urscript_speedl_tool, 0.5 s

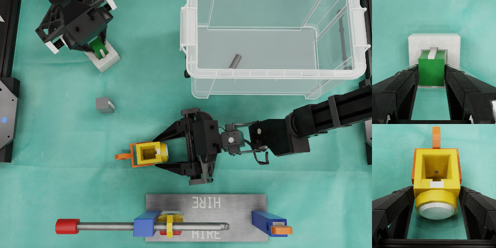R -55 657 64, -93 34 -11, -11 0 99, 42. L -198 624 293, 21 95 -23, -77 1 -64, 23. Camera 687, -1 98 19, 100 1 0

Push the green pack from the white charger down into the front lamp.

speedl(in_tool([0.000, 0.000, 0.000, 0.00, 0.00, 0.00]), a=5) # right
rq_move(136) # right
speedl(in_tool([0.035, -0.006, -0.081, 0.04, -0.02, 0.01]), a=5) # left
rq_move(207) # left
